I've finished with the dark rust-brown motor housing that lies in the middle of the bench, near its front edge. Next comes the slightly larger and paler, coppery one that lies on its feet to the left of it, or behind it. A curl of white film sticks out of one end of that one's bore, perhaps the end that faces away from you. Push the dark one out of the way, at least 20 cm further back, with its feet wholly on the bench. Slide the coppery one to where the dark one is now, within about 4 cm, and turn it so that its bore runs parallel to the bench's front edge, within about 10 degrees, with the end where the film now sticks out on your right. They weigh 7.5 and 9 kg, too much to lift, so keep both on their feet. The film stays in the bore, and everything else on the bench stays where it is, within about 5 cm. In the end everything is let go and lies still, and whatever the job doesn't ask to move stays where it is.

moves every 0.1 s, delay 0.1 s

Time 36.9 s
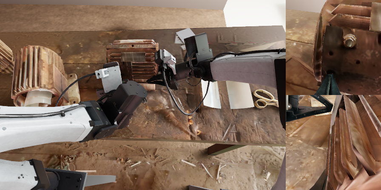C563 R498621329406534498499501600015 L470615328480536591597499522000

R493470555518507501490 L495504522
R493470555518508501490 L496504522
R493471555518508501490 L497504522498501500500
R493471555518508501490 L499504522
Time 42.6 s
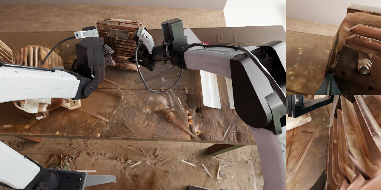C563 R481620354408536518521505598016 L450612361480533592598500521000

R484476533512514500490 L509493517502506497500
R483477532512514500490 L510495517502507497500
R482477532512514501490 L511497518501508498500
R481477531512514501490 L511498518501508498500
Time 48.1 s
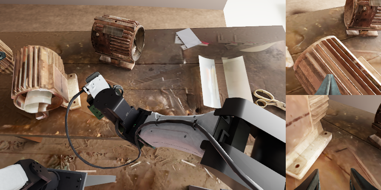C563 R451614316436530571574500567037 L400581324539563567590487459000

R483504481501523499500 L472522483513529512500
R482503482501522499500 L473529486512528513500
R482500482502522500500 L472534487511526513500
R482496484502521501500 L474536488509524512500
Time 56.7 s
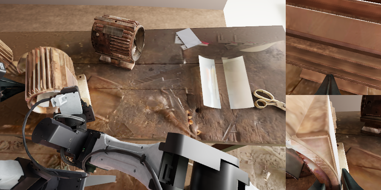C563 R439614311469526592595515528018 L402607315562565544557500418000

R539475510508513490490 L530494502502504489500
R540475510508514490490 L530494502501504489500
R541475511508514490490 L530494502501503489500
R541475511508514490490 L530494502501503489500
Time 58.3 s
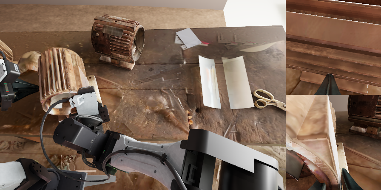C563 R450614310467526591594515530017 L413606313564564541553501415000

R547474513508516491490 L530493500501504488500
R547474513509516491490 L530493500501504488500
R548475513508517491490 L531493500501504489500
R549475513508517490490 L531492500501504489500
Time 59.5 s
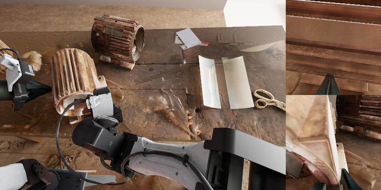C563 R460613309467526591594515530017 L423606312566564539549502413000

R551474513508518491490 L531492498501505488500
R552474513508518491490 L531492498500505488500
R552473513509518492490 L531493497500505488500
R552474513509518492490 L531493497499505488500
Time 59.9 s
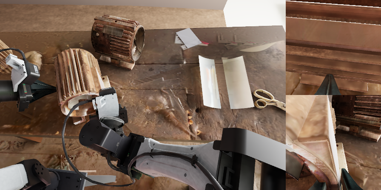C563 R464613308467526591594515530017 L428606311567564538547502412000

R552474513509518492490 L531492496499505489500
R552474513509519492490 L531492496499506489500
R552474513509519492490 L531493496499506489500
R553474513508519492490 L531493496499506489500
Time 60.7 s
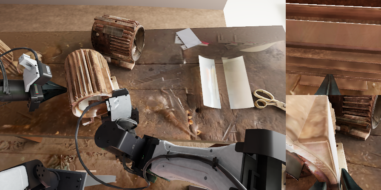C563 R473613307467526591594515530016 L436606310569564535544502410000

R554474512509519493490 L531493494498506490500
R554474512509520492490 L531493494498507490500
R554474512509520493490 L530493494498507490500
R553474512509520493490 L529494494498507490500
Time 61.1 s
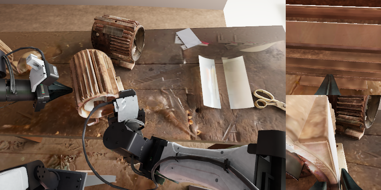C563 R477613307468526591595515529016 L441605310569564533541502409000

R552474513509520492490 L528494493498507490500
R551475513509520492490 L526494493498507490500
R549474513509520493490 L524494493498506490500
R547475513509520492490 L522494493498507490500
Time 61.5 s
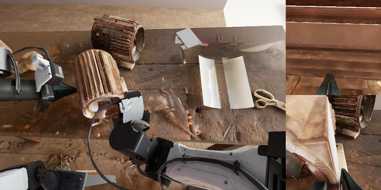C563 R480613306468526591595515529016 L444605310570564532540502408000

R535481511507514492490 L516498494497505493500
R523487508505508492490 L509502495497503496500
R510495503503502492490 L503507496496500499500
R498503498500495492490 L497511496495498502500
R499502498501495492490 L497511496495498502500
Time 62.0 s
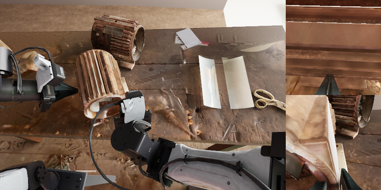C563 R481613306468526591595515529016 L445606309570564531540502408000

R499502499501495492490 L497508498496499502500
R500502499501496492490 L497506500497499502500
R500502499501496492490 L497505500497499502500
R500502499501496492490 L497505500497499502500
R500501499501496492490 L497505500497499502500
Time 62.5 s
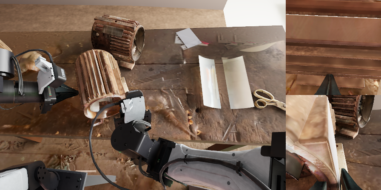C563 R481613306468526591595515529016 L445607308570565531540500408000

R500501499501496492490 L498504500
R500500499501496492490 L498503501
R500500499501496493490 L499502501
R500500499501497493490
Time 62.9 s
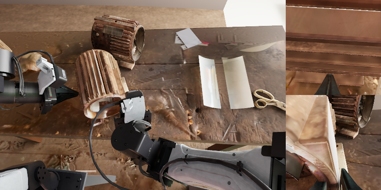C563 R481613306468526591595514529016 L444608308568567530541499409000

R500500499502497493490
R500500499502498494490 L500498501
R500500499502498495490 L500498501
R500500499502499496490 L500498502
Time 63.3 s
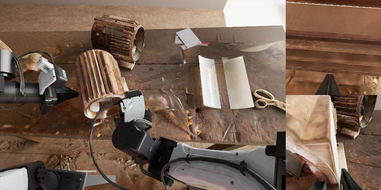C563 R481613306467527590594512531017 L444608308568567529541498409000

R500500499501500496490 L500498502
L500498502
L500498502
L500497502
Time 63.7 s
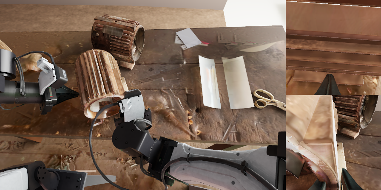C563 R481613306466527590594510532017 L444609308568567529541498409000

R501500501501501499520 L500498501
R501500501501501499520
R501500501499502503515
R499495502497504514500
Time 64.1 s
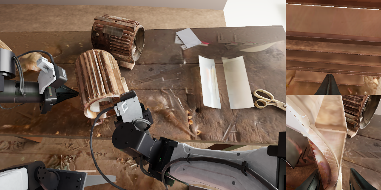C563 R482615306467530590593493536036 L444608308568567529541498409000

R499495502496505517500
R498495502496505518500
R500494494496505518500
R503494486496505517500
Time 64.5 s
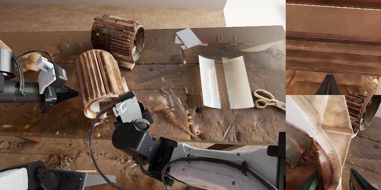C563 R482614305467530590593492537036 L444608308568567529541498409000

R504491471495505517500
R503484459495505518500
R489475457494506523500
R476468461493507528500
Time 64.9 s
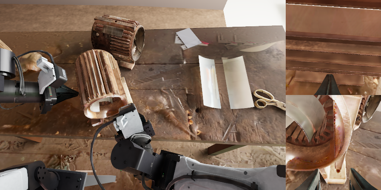C563 R482616295466532588592492539036 L444608308568567529541498409000

R461465473492508532500
R450461483491508535500
R447466490491508533500
R450479491490506529500
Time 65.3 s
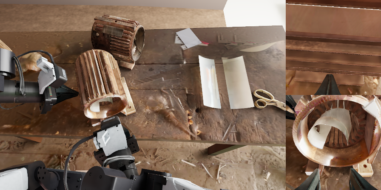C563 R469608285461530587592506539036 L444608308568567529541498409000

R462485492491506525500
R472485493491505523500
R484487496493506520500
R490490499494505518500
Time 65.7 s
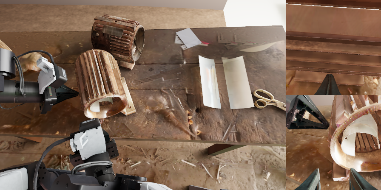C563 R458605282459530586591517538036 L444608308568567529541498409000

R494494500494505515500
R495495500494505514500
R494495500495505514500
R494493500495505515500
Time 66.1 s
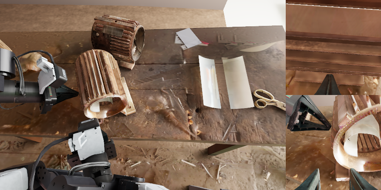C563 R457604282459530586591520537036 L444608308568567529541498409000

R496495500495504513500
R497496500496503512500
R498497500496503509500
R499499500497502507500
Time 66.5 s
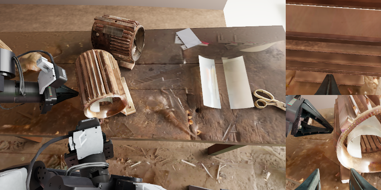C563 R456602282459528586590527534036 L444608308568567529541499409000

R500500500498501504500
hold
hold
hold
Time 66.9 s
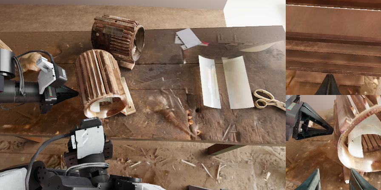C563 R456602282459528587589532532036 L444608308568567529541499409000

hold
R498502502
R496502504500498499500
R493504513500497499500
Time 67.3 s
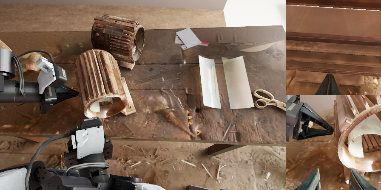C563 R456602282458528587589533532036 L444608308568567529541499409000

R490503520500496499500
R490504527500497497500
R491503529500498497500
R490502525501498498500
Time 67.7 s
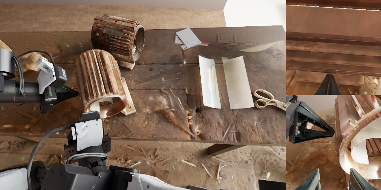C563 R453604287457528586588534533036 L444608308568567529541499409000

R491501522501497498500
R492502519501498498500
R494501518
R495500514
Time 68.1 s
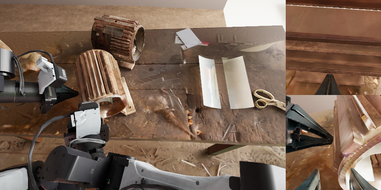C563 R451605293457528586588533533036 L444608308568567529541499409000

R497499512
R497498509
R498498507
R498498506500499499464
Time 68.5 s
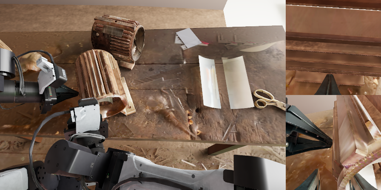C563 R451605295457528586588533533036 L444608308568567529541499409000

R498498506500499499464
R494496503500497501486
R494496503499498503486
R495497503499498503485
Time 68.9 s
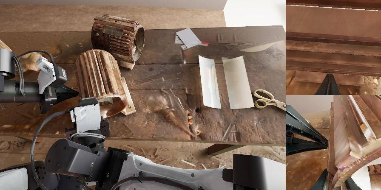C563 R452606296460528587590529532015 L444608308568567529541499409000

R495497503499498503490
R495497503499498503490
R495497503499498503490
R495497503499498503490
R495497503499498503490
R495497503499498503490
R495497503499498503490
R495497503499498503490
R495497503499498503490
R495497503499498503490
R495497503499498503490
R495497503499498503490
R495497503499498503490
R503496504501502501490 L505497499501502498500
R512494506503506499490 L509494499501503496500
R517491508504509499490 L512492498501504494500
R521489510504511499490 L514491498501504493500
R525487511505512499490 L516490497502505492500
R528485512506513499490 L519488497502505491500
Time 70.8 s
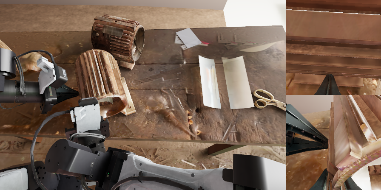C563 R452606296460528587590529532016 L445608308569566529540499408000

R530484512506513499490 L520488496501505490500
R533484513506513499490 L522487496501505489500
R534484512506512499490 L523487495501504488500
R535484511505510500490 L524488495501504488500
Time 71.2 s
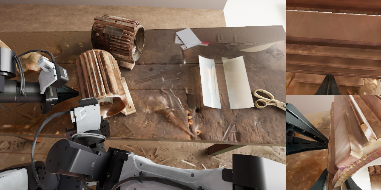C563 R452606296459527587590528533015 L445608308567568530541499409000

R536484511504509500490 L525488495501504489500
R536484510503508500490 L525489494500503489500
R537484510503508500490 L524489494500502489500
R537485510503507500490 L524490493499502490500
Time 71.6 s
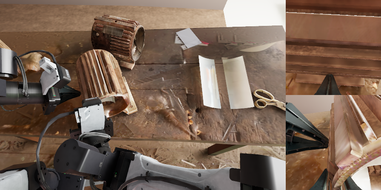C563 R454606296457527586589528536015 L446607308566567533544501410000

R537485510503506500490 L524491493499502490500
R537485511503506500490 L523492493499501491500
R538486511503506500490 L522493493499501491500
R538486511503506500490 L522494493498501492500
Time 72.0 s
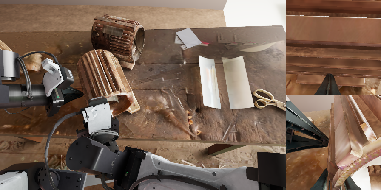C563 R457606295452527583587528541015 L449607307565567536548501412000

R538487512503506500490 L521494493498501493500
R537487512503506500490 L520495493498500493500
R537487512503506500490 L519496493498499493500
R537488512502506500490 L518497493498499494500
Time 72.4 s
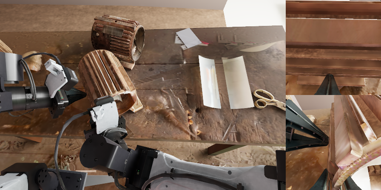C563 R461606295447527580584528546015 L451606306563567539551502414000

R538488513502506500490 L518498494497499495500
R538488513502506500490 L517498494497499495500
R538489514502506500490 L517499495498498495500
R538489514502506500490 L516499495498497496500
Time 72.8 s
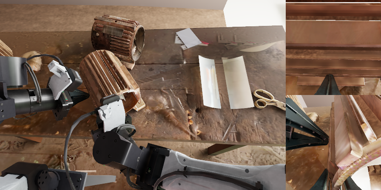C563 R464606294442528577581528551015 L454606305562566542555502417000

R538489514503505501490 L515500495498497496500
R538490515503505501490 L514500496497496496500
R538490515502505500490 L514501497498496497500
R538490515501505500490 L513501497498495498500
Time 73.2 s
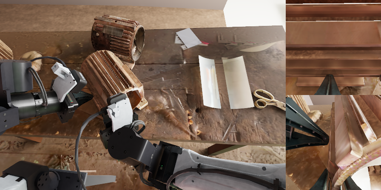C563 R467606294437528572577528557015 L457606304560566545559501419000

R538490516501505501490 L512502498498494498500
R538490516502505501490 L511502498498494498500
R538491517502505501490 L511503499498493498500
R539491517502505501490 L510503499498493499500
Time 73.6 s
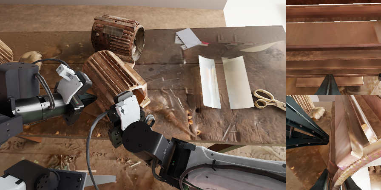C563 R471606294431529567573528563015 L460606303558566548563502422000

R539491517501505501490 L509503500498492499500
R539491518501506501490 L508503501498491499500
R539491518501506502490 L508504501499491500500
R539492519501506502490 L507504502499490500500
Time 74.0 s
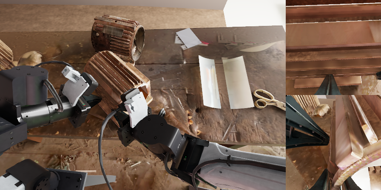C563 R475606294426529561567527569015 L464606302555566551567501426000

R539492519501506502490 L506504502499490500500
R539492520501506502490 L505504503500489500500
R539492520501506502490 L505504504500489501500
R539492521501507502490 L504505504500489501500
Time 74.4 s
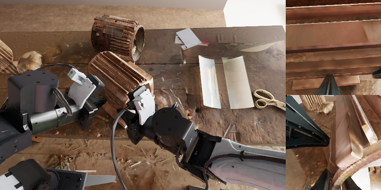C563 R479606294421529554561527575015 L468605301554565553571500429000

R539492521500507502490 L503505505499488502500
R539492522500507502490 L502505506499488502500
R539492522500507502490 L502504507500487502500
R538492523500507502490 L502501508501487501500
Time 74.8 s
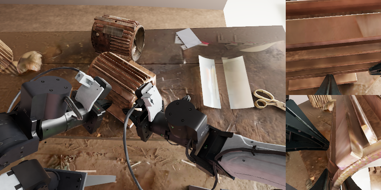C563 R483606294417529548555527579015 L472607299552566554573499432000

R538492523501507501490 L503500508502487501500
R538492524501508501490 L503498509502487501500
R538491524501508501490 L503497510502487502500
R538491525501508501490 L504494511503487501500
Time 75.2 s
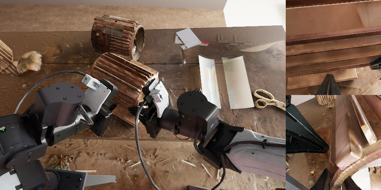C563 R487606295413529540548527583015 L475608298548567557577499436000

R538491526501508501490 L506491512504487500500
R538490526501508501490 L506490512504487500500
R538490527501508501490 L506490512504487500500
R537489528501509501490 L506490512504487499500
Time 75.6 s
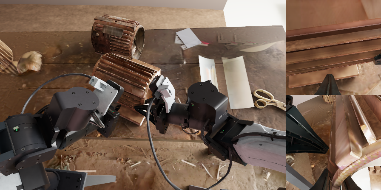C563 R491605296410529532540528588015 L478609298542568560582500442000

R536489528501509501490 L506490512504487499500
R536488529502509501490 L507491512504488500500
R535488530502508500490 L507490513504488500500
R534488531503508500490 L507491513504488500500
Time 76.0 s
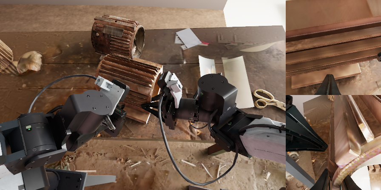C563 R496605298407528525533529590015 L481609298538568562585500448000

R533487531503508500490 L506491513505488500500
R533486532503508500490 L506491513505488500500
R532486533504508500490 L506491513505488500500
R532485534504508500490 L507490514505488500500
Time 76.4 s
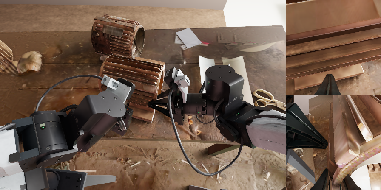C563 R501605299406529518527529592015 L484609299534568565588501453000

R532485535505508500490 L506491514505488500500
R532484536505507500490 L505491514505488500500
R531484537505508500490 L504492514505488501500
R530483537505508500490 L504492515505488501500
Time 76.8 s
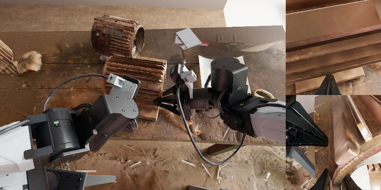C563 R504605301405528511519529594015 L488608301530567568591500459000

R529483537506508499490 L503491516505488501500
R529482537506508499490 L503490517506489501500
R528482537506509499490 L502490517506489501500
R528481537506509499490 L501490518507489501500
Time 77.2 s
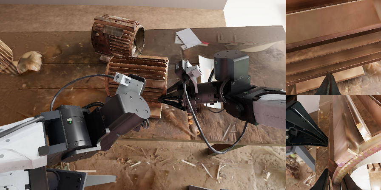C563 R508605302404528504513530595015 L491608301527568569593500463000

R527481537506509499490 L500490519507489501500
R527480537507510499490 L500490519507489502500
R526480537506511499490 L499489519507490502500
R525480537506511499490 L498489519508490502500
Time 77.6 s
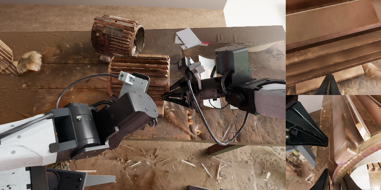C563 R510605304404528500509530595015 L493608302525568569594500465000

R524480537506512499490 L496489518508490502500
R524480536506513499490 L496489518508490502500
R515485527504510499490 L497492514506493502500
R507489518502506499490 L498495509505495502500
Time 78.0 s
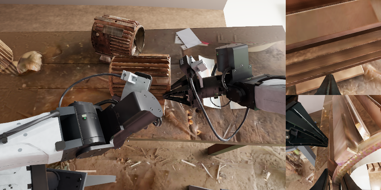C563 R511605305404527499507530595015 L494608303524568569595501467000

R499495508499503498490 L500499504503497502500
R491501497496499498490 L502502499501500503500
R491501498496499498490 L501502501502499503500
R493500500497500499490 L500502502502499503500
